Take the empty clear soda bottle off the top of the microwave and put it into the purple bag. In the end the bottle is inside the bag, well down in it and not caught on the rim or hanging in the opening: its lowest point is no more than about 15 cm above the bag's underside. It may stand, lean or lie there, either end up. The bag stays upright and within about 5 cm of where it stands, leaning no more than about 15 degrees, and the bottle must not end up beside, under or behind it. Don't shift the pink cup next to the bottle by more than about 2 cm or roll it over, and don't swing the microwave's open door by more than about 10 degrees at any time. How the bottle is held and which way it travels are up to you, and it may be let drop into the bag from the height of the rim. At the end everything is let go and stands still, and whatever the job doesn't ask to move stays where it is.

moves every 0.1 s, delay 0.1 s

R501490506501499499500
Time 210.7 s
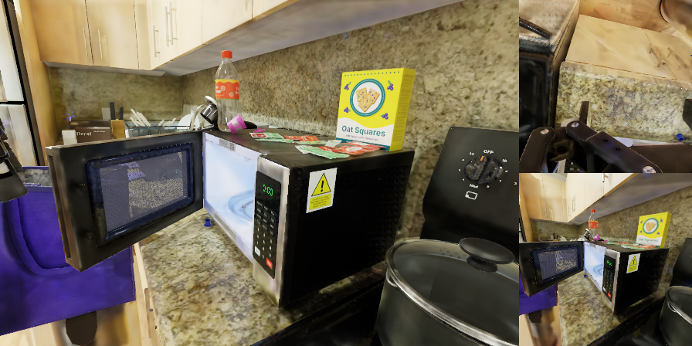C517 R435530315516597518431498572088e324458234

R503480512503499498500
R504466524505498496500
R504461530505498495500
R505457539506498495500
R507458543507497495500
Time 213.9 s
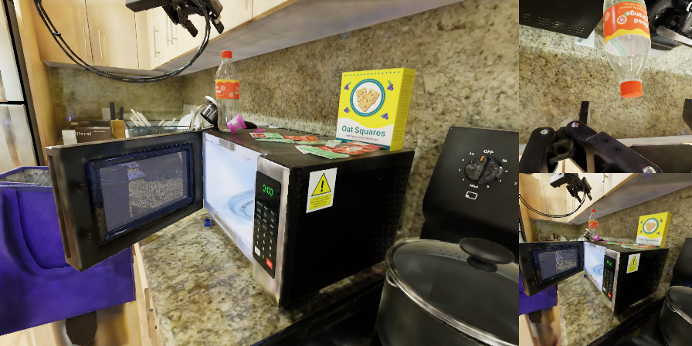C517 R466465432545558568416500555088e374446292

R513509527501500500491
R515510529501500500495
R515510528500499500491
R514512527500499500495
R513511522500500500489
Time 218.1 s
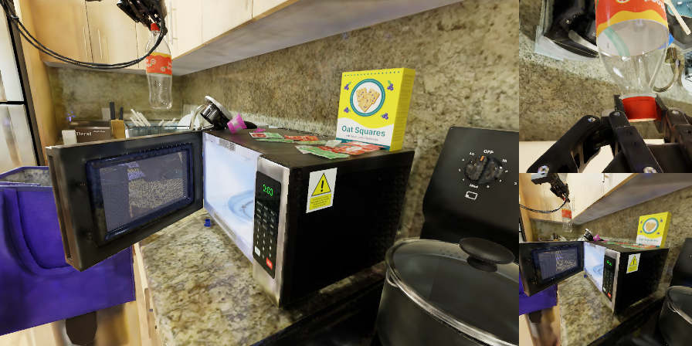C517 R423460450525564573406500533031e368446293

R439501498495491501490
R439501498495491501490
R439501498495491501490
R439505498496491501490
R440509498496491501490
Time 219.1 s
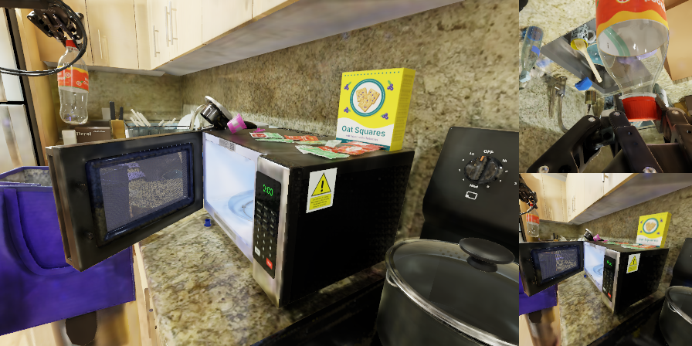C517 R364481448501577564400500502031e358444289

R493561501497499500490
R496560500496500500490
R499560500496500499490
R499560501497500499490
R499561501497500500490
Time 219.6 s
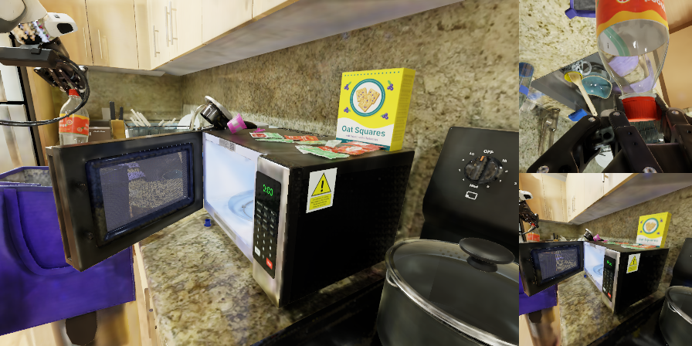C517 R362511448500581558400500501031e360445293

R499558501
R500554501
R500548500
R500544500
R500531501
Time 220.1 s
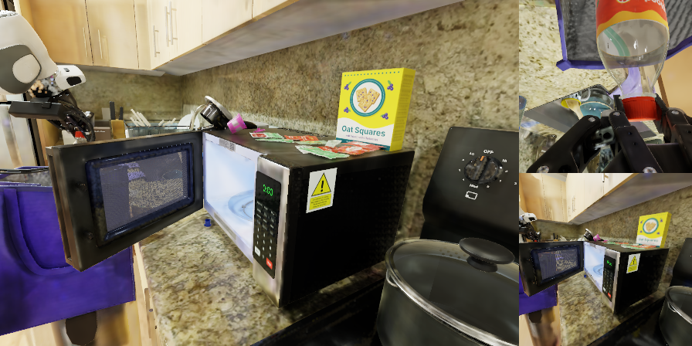C517 R362543448500583556400499501031e363449304

R499523501
R499509501
hold
R500498500
hold
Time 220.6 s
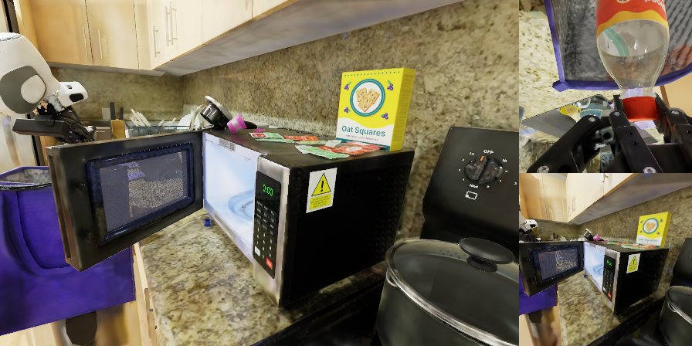C517 R362549448500582557400500501031e364451307

hold
hold
R499501500500500500540
R499502500500500500540
R500501500500500500540
R500499500500500500540
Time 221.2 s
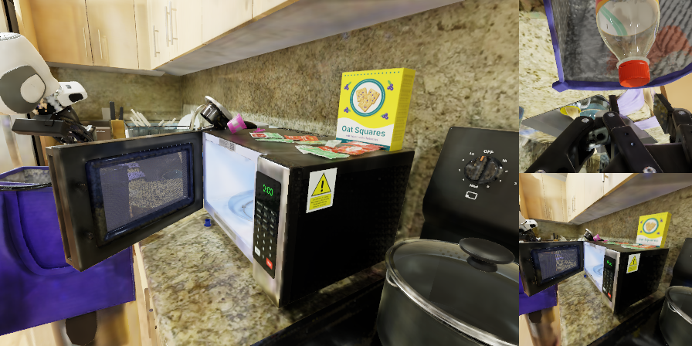C517 R362549448500583556400500501044e364451307

R500485498496500500540
R500473496491500500531
R499457486484500500522
R499454477481500501513
R499459467481500501500
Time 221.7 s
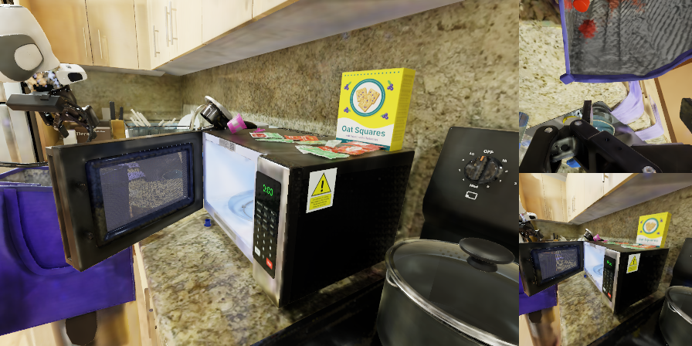C517 R362534442501592539400500502089e362448301

R500465462481500501500
R499472457481500501500
R498472455481500501500
R498479461484499501500
R498486469488499501500
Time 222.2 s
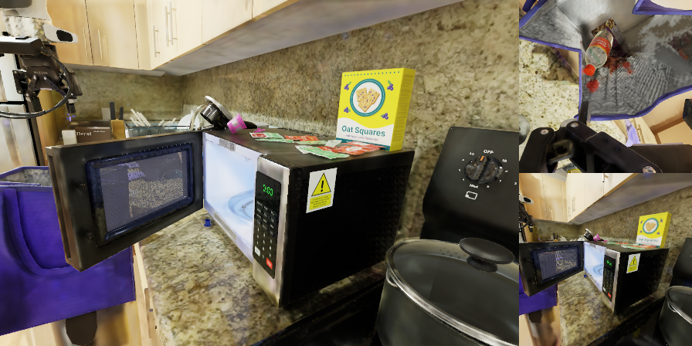C517 R362518419501600506400501502089e360446294

R499495486494500501500
R500499497
R499501502
R499501501
hold
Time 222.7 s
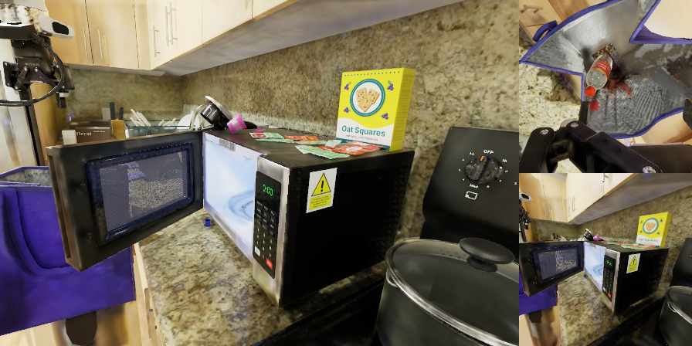C517 R362517415500600501400500502089e360445293

hold
hold
hold
hold
hold
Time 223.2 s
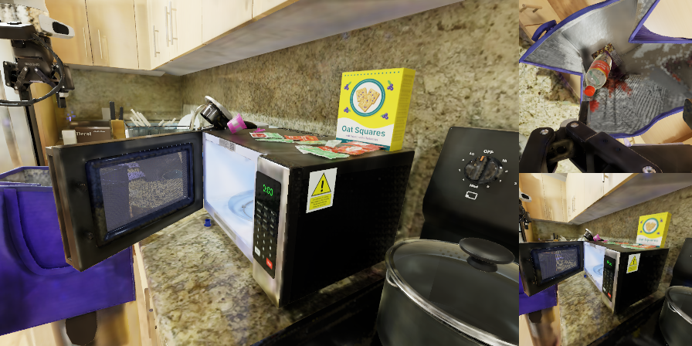C517 R362517416500600501400500502089e360445293

hold
hold
hold
hold
hold
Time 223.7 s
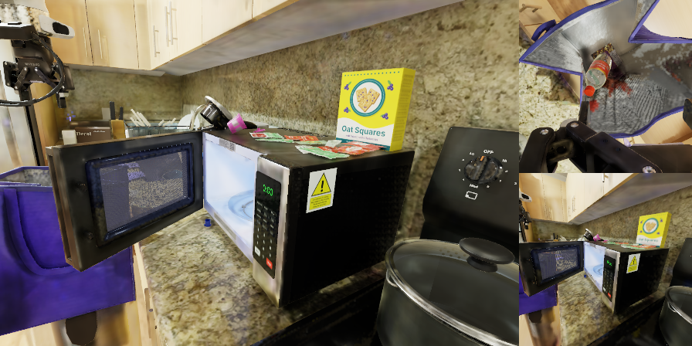C517 R362517416500600501400500502089e360445293

hold
hold
hold
hold
hold
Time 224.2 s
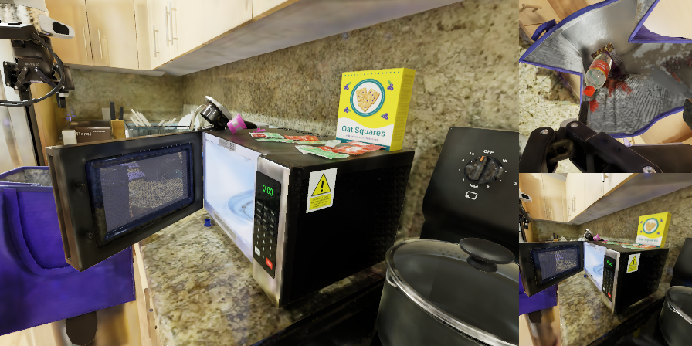C517 R362517416500600501400500502089e360445293

done
